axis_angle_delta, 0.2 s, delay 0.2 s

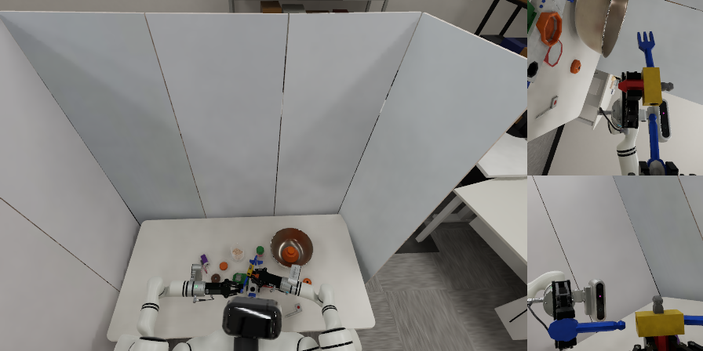R 330 -11 183, 33 94 -2, 89 -32 -33, 17. L 254 34 235, -1 -100 -8, 31 -8 95, 22. Camera -84 -34 1295, 66 -4 -75, -4 -100 1

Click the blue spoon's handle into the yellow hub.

right position: 0.1 0.0 0.1; rotation: -0.06 -0.81 -0.58 0.1; gripper: 0.0
left position: 0.4 -0.2 0.0; rotation: -0.39 -0.88 0.28 0.3; gripper: 0.4
